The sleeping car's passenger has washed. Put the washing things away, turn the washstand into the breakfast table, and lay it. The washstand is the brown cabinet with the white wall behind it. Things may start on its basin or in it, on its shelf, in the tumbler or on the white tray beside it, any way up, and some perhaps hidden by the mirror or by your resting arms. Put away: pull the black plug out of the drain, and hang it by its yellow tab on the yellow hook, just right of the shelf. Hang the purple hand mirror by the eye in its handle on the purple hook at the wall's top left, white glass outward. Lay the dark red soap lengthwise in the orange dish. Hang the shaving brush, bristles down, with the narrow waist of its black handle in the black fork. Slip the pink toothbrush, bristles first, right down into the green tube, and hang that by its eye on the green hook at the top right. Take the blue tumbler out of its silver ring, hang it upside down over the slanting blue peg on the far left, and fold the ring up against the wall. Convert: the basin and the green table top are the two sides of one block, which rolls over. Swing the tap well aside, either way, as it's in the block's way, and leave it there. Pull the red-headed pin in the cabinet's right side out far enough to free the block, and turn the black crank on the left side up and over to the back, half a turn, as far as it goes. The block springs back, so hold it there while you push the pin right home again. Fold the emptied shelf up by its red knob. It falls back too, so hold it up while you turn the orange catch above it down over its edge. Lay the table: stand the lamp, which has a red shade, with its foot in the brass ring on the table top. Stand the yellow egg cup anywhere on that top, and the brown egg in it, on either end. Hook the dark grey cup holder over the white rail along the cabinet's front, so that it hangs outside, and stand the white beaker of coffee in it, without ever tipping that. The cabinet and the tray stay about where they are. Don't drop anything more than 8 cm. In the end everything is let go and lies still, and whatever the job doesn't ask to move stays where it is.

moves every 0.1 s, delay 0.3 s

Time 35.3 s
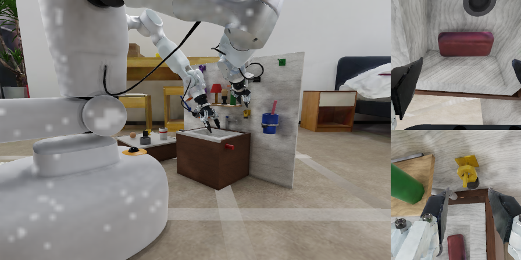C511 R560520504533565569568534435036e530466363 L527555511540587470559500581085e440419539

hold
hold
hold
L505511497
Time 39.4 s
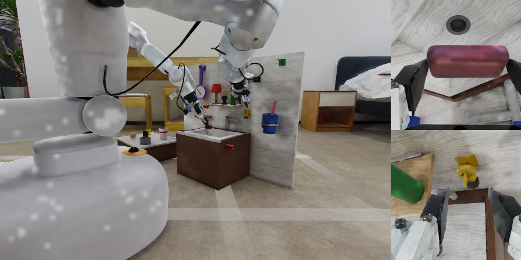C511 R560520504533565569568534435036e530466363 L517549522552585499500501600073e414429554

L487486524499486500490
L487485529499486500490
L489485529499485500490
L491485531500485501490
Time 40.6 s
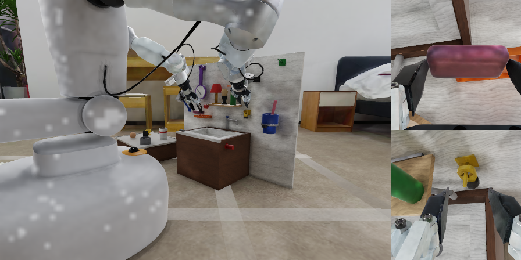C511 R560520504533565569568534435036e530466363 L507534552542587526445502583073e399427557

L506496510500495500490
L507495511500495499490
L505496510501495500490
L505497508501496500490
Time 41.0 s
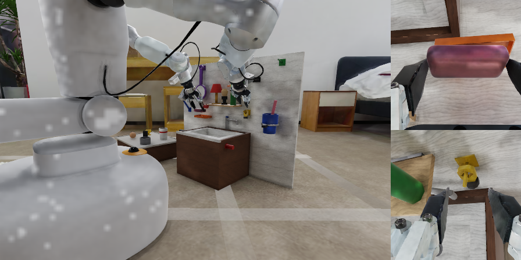C511 R560520504533565569568534435036e530466363 L509532557539587530437501578073e402427557

L505498507500496500490e504505500
L503498508500496500490
L504498506500497500490
L503499504
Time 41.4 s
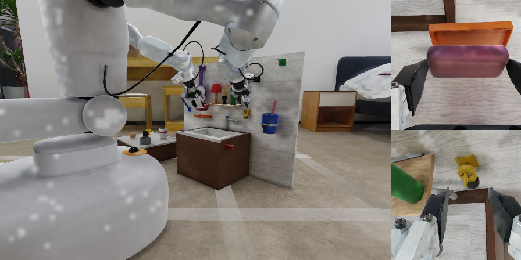C511 R560520504533565569568534435036e530466363 L510531561538586533433501574073e404427556

L501500502
hold
hold
L500504501
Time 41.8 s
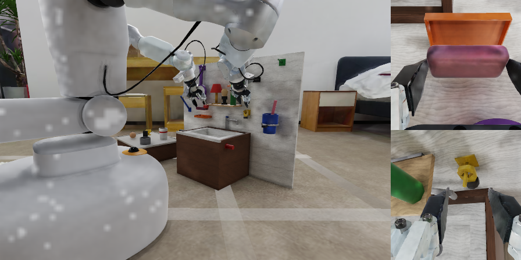C511 R560520504533565569568534435036e530466363 L512530562537586535431501572073e405428556

L501507502
L501508502501500499490
L501507502
L500508501
L501508502500501499490
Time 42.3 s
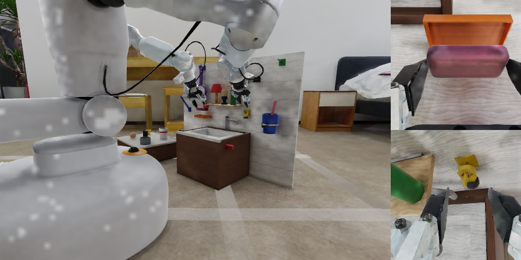C511 R560520504533565569568534435036e530466363 L512531563537586535430501572073e405429556

L501508503
L499508503
L500507502
L500508501501500499490
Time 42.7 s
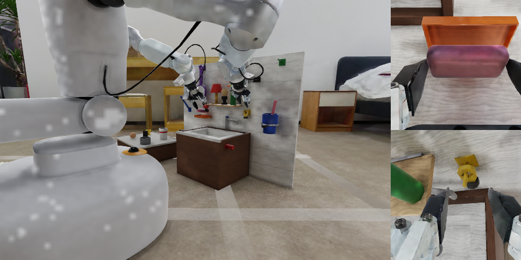C511 R560520504533565569568534435036e530466363 L512535563539585535431501573073e405430556

L500508501
L499507500
L500506500
L501507501
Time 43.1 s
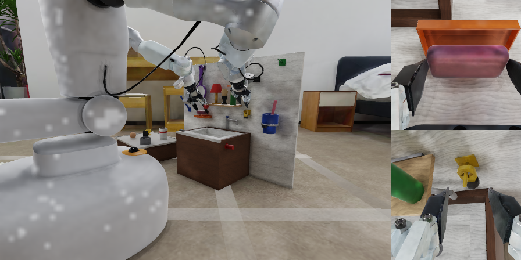C511 R560520504533565569568534435036e530466363 L513537564539585536431501572073e405432556

L500509500
L500506501
L500503501
hold
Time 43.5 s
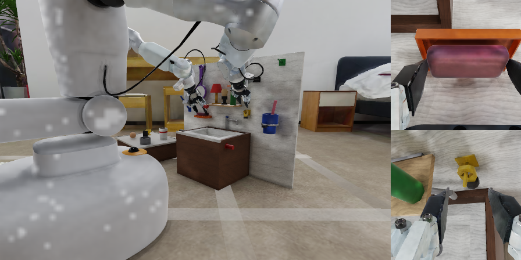C511 R560520504533565569568534435036e530466363 L512539564539585535431502573073e406433556

hold
hold
R489494504502500495500 L500501500500500500514
R477489508504501490500 L500500500500500500509
R465490510505500489500 L494487495500500500507
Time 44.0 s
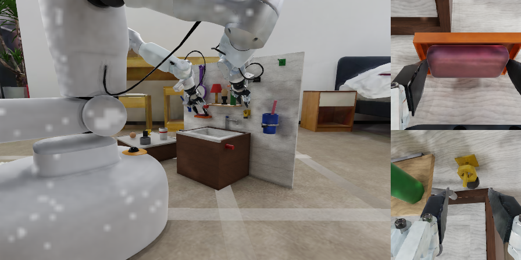C511 R560520504533565569568534435036e530466363 L512540564539585536431501572073e406433556

R461491512505499490500 L488475489
R462492512505499489506 L487467485
R463492513506499488506 L488467484
R474498509503499494505 L493479489
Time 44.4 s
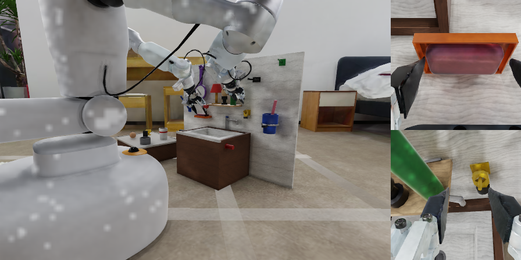C511 R554515506544555571571528435036e529469363 L511538563539585536431501572081e405432556

R476499508504500493505e493518509 L498492495
R479494509506501487500e490522512 L499499498
R476503508503499493500
R481504507504500492500
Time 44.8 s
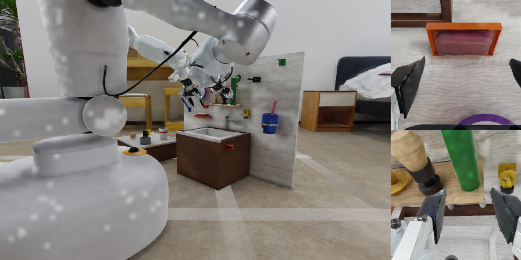C511 R544511510552543574574521436042e528474367 L507528559539585536431501572081e399427557

R486498507506501488500
R484508506503500493500
R489506505503500493506
R491503505504501490506
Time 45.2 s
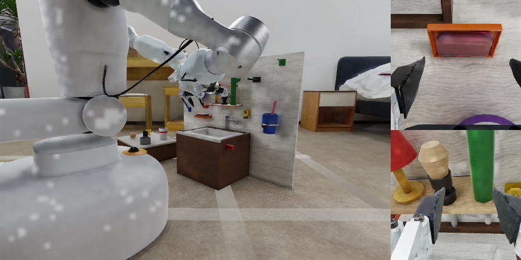C511 R538509513559527576576513436045e525480371 L507528559539585536431501572081e399427557

R489507505504501491500
R492507504502500496500
R494505503501500496500
R494501504503501492500
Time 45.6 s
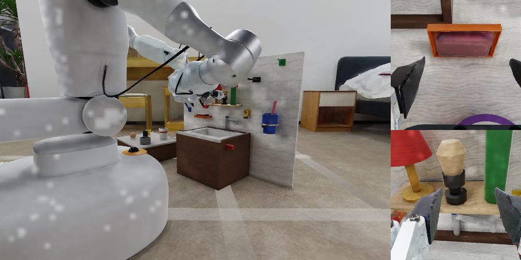C511 R533509515563512577577506436050e522486375 L507528559539585536431501573081e399427557

R491505505504501492500
R492507504503501494500
R496505502501500497500
R498503502
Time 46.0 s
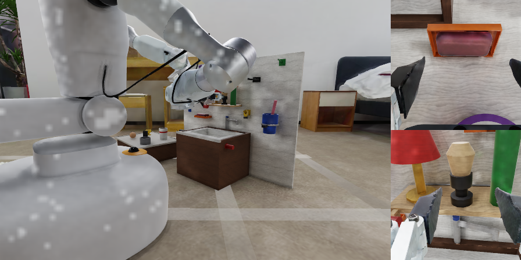C511 R531510516564503577577502436050e520489377 L507528559539585536431501573081e399427557

Re496504499
Re496504499
hold
hold
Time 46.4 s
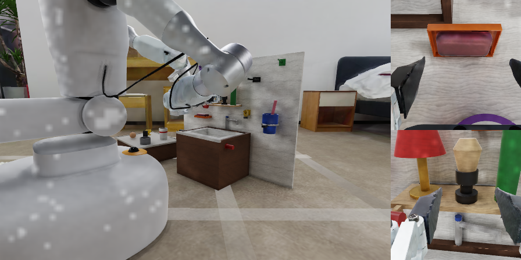C511 R531511517564500577577500436050e519491379 L507528559539585536431501573081e399427557

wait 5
R508500509
R514500516
R515498515
R512498513
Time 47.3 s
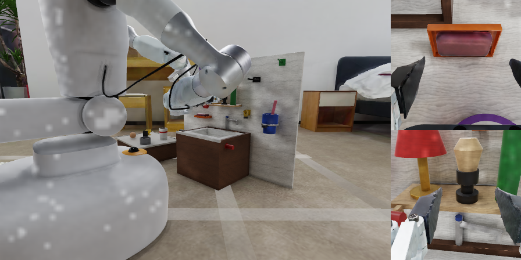C511 R531511517564501577577500436050e518491379 L507528559539585536431501573081e399427557

R511499511
R510498510
R507498507
R505498506
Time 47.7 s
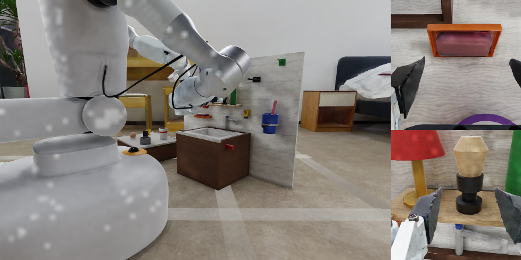C511 R536512523564501577577500436050e519491383 L507528559539585536431501573081e399427557

R506499506
R506499506
R506498506e497503503
R506498506e497503503
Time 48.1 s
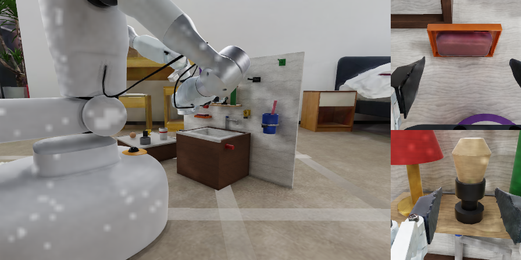C511 R538511526564501577577500436050e519491385 L507528559539585536431501573081e399427557

R504500503
R501501501500500500463
R500500500500500500463
R500500500500500500472
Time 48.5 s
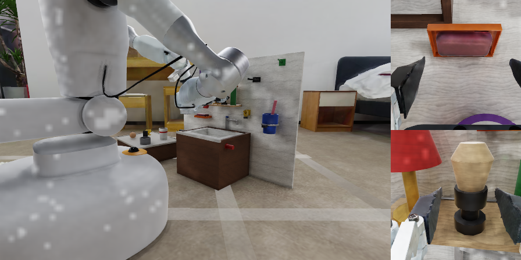C511 R540511528564500577577500436050e519492386 L507528559539585536431501573081e399427557

R500500500500500500484
R500500500500500500484
R500500500500500500484
hold
